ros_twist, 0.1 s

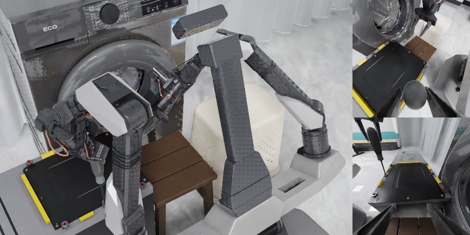R 341 88 487, 4 77 -63, 100 -5 0, 50. L 208 313 574, 17 -35 -92, -79 -60 8, 32. Camera -581 575 1467, 61 -42 -67, -56 -83 0

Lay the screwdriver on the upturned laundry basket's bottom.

right_twist: {linear: {x: 0.000, y: 0.000, z: 0.000}, angular: {x: 0.00, y: 0.00, z: 0.00}}
right_gripper: {position: 0.050}
left_twist: {linear: {x: 0.007, y: 0.000, z: 0.034}, angular: {x: -0.03, y: -0.07, z: -0.01}}
left_gripper: {position: 0.000}
